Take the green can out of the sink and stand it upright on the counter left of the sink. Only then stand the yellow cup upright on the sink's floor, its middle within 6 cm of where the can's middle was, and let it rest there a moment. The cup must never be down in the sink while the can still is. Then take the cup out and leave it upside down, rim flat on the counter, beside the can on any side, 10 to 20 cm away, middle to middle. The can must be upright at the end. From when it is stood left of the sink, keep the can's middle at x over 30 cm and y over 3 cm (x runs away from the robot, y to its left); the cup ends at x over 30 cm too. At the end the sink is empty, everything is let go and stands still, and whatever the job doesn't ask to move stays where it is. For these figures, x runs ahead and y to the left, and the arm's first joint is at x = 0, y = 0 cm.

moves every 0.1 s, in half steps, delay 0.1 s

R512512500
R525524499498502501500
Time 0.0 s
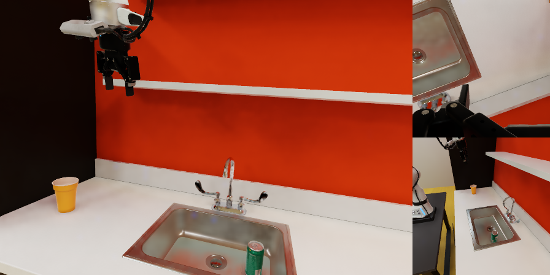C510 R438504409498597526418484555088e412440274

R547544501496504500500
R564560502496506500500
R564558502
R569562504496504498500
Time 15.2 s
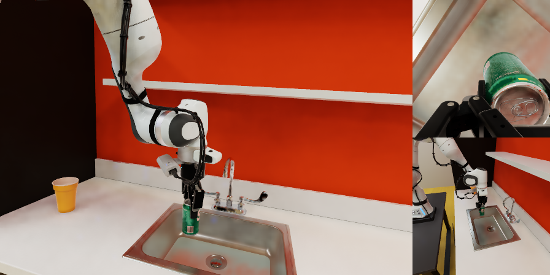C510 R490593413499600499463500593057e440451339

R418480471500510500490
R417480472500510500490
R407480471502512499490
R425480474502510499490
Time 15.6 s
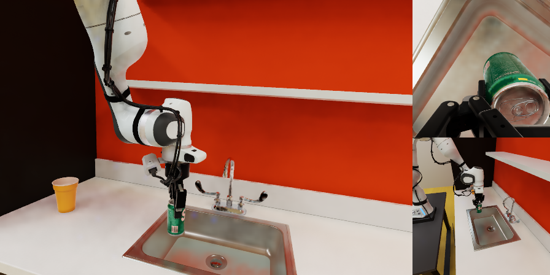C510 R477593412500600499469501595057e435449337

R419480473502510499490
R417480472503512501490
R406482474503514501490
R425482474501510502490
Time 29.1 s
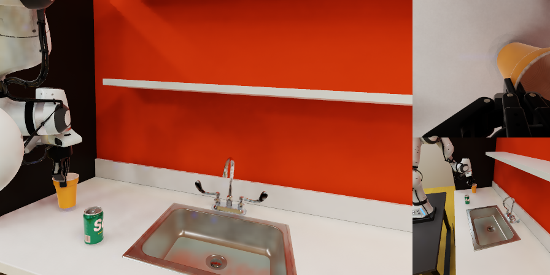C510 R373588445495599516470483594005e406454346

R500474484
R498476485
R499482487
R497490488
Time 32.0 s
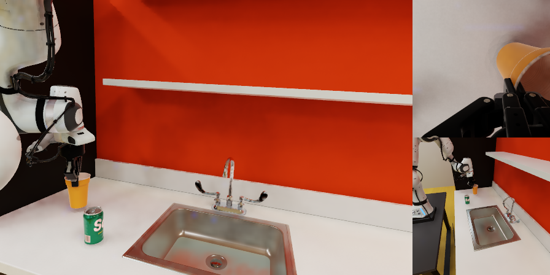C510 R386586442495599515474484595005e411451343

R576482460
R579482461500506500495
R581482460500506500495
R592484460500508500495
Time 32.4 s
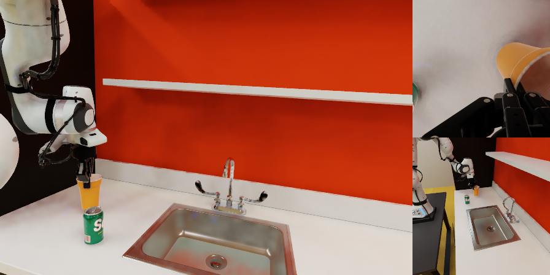C510 R398586439495599515478484596005e414449340

R577484465
R578484464501506497495
R580484463502506499495
R590484459502506499495
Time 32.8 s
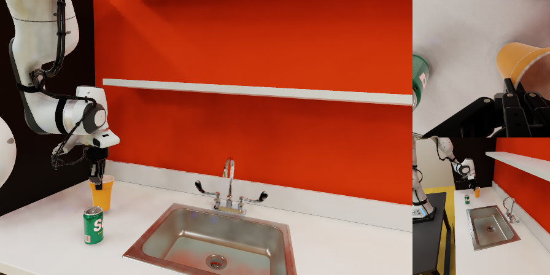C510 R410586437496599515481484597005e417448338

R574486464
R577484462500506500495
R577484462500506500495
R588484460500508500495
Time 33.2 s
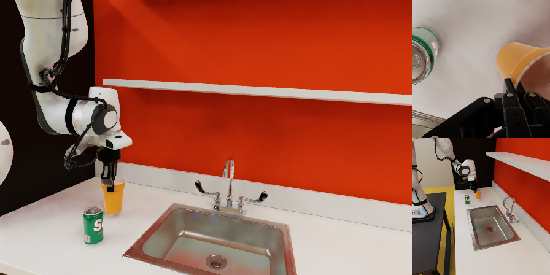C510 R423586434497599515484484597005e421447336

R572484465502506499495
R575484466502506499495
R577484465502506499495
R584486462500508500495
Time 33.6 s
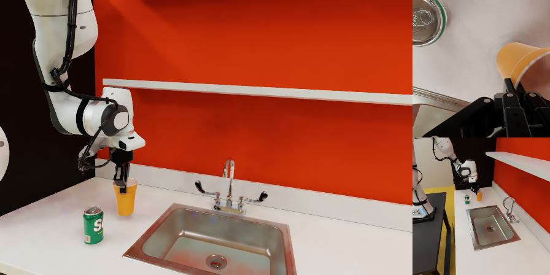C510 R434585431497599516487484598005e423446335

R569486467500506500495
R572486465500506500495
R574486464500506500495
R584484462500508500495
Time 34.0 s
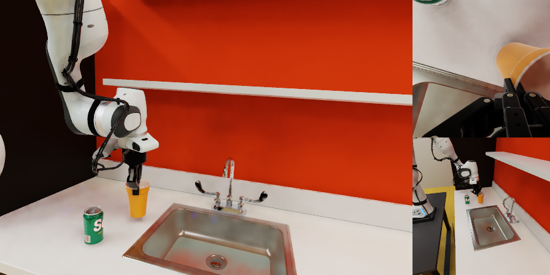C510 R447585429498599516491484598005e427446333

R568484465
R569484464
R572484465500506500495
R582486462500506500495
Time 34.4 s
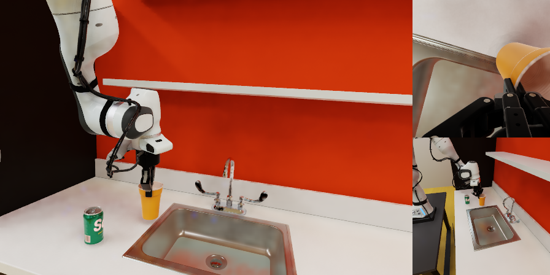C510 R457585426499599516494484598005e429446333

R564486467500506500495
R568486470500506500495
R572484472498506501495
R583484472498508501495
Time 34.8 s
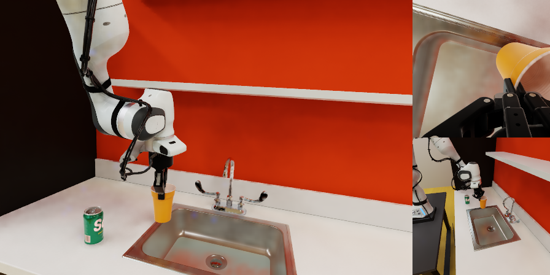C510 R468585423500599517497483599005e432446332

R568486477498506501495
R571488475498506501495
R574492475497506502495
R583494472497506502495
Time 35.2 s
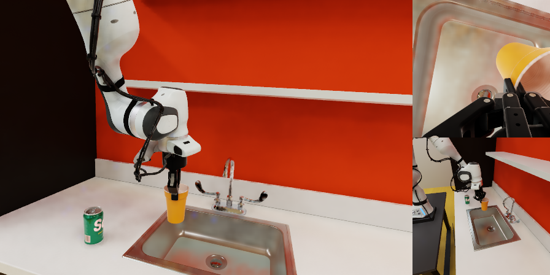C510 R480583420501598518501482598005e435446331

R569498479497506502495
R573500478497506502495
R574500480495506503495
R585500478496506505495
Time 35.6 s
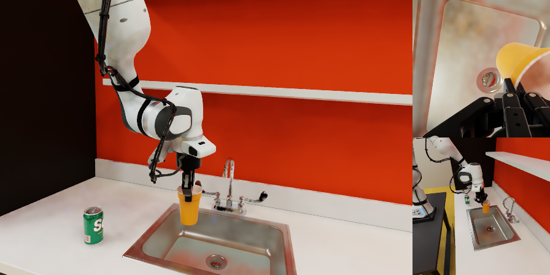C510 R492583416502598518505482598005e438446331

R569500483497504502495
R575502482497506502495
R577504481497506502495
R585506478498508504495
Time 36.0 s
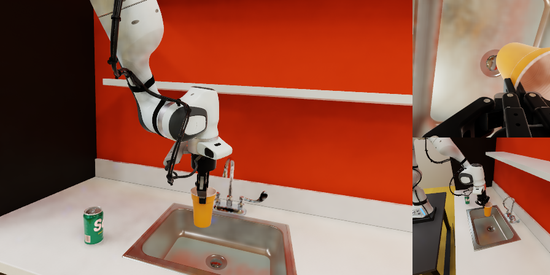C510 R502583414502598518507482598005e441448332

R571504482498506504495
R572514481495506503495
R573524483495506503495
R582532482497508502495
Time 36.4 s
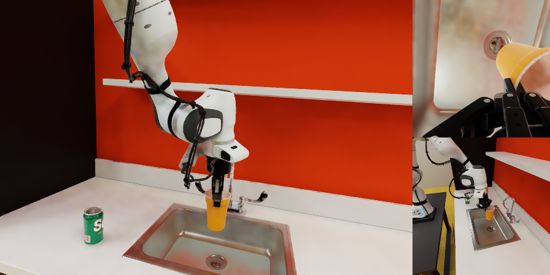C510 R514583411503598518511482598005e445450334

R565528485497506502495
R565540485497506502495
R565548488498506504495
R571558486498506504495
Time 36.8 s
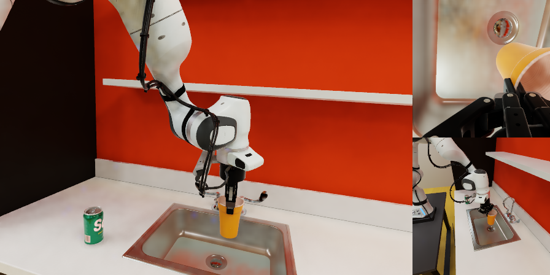C510 R523588409503598517515483597005e450454337

R558548489497506502495
R555558491497506502495
R553564495498506501495
R556574497500506500495
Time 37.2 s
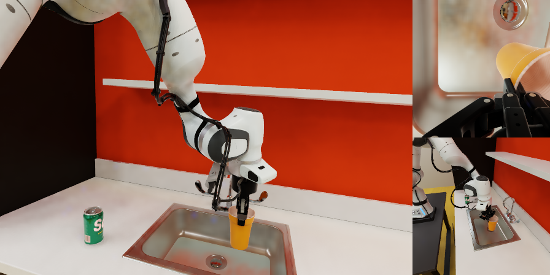C510 R532596406503599516519484597005e456460341

R547560498
R546562499500504500495
R542558501500504500495
R540554502501504502495
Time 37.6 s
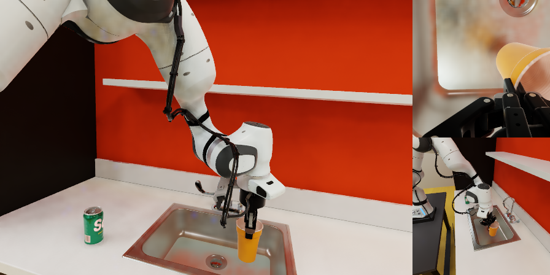C510 R538605404503599515521485596005e462466344

R536550502502504499495
R530540503
R521536504
R513530506
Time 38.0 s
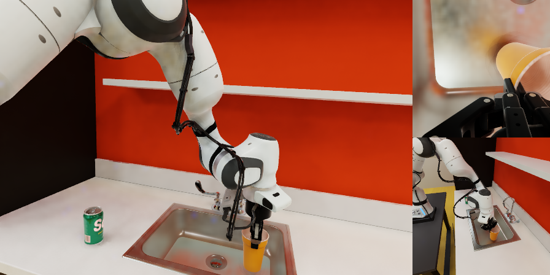C510 R543613403504599515524484596005e466472346

R508524507
R507522505
R507520505
R506520503
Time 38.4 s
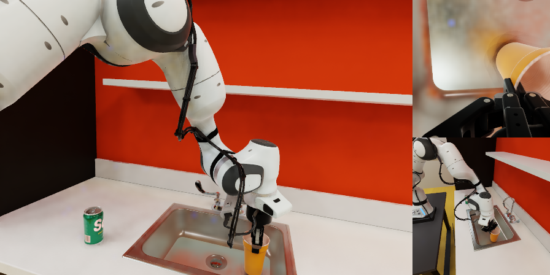C510 R544616404504599515524484596005e468475347

R506520503
R506516503
R504510502
R504504502
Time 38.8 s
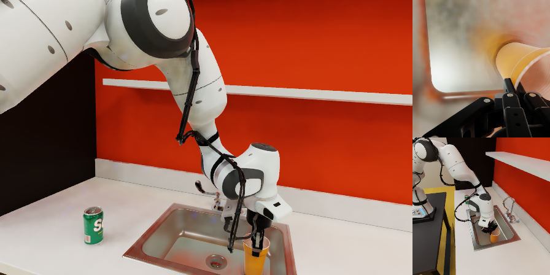C510 R544618404504599515524484596005e469477348

R504502502
hold
hold
hold
R501502502500502500536
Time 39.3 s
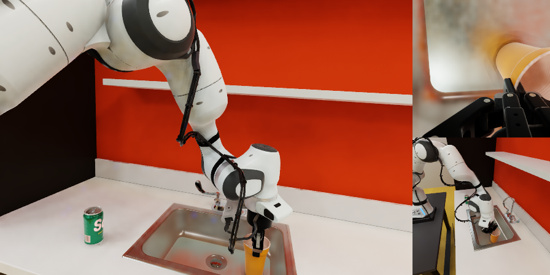C510 R545619404504599516523484596005e469477348

R500502500500502500536
R500500500500502500533
R498500501500502500524
R498498501500500500514
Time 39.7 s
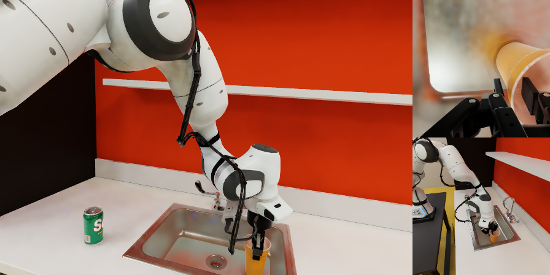C510 R545619404504599516524484596031e469477348

hold
hold
hold
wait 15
R500498500498500501460
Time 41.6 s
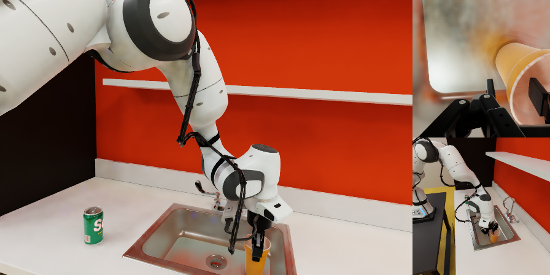C510 R545619404504599516524484596041e469477348

R500498500498500501460
R500498500498500501462
R499500498498500501473
R499500498498500501483
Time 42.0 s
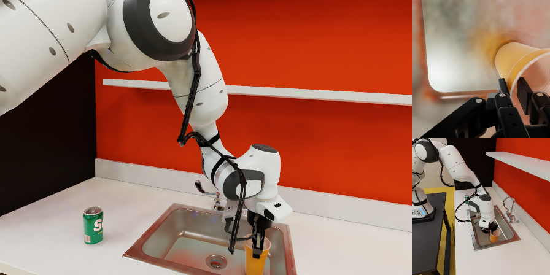C510 R545619404504599516524484596012e469477348

R499500498498500501494
R499500498498500501495
R499500498498500501495
R501500497498500501495
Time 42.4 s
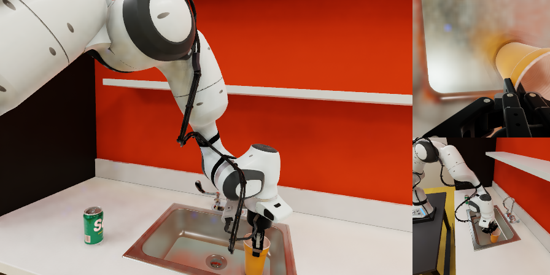C510 R545619405504599516524484596005e469477348

hold
hold
hold
hold
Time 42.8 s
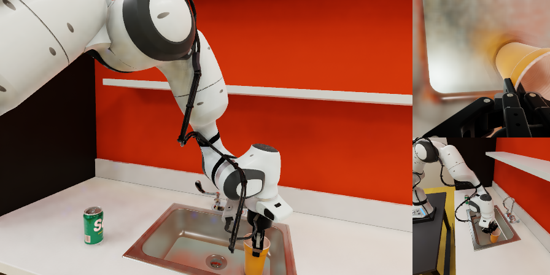C510 R545619404503599515524484596005e469477348

R500486500
R500474500
R498448501
R497426499
R495408499
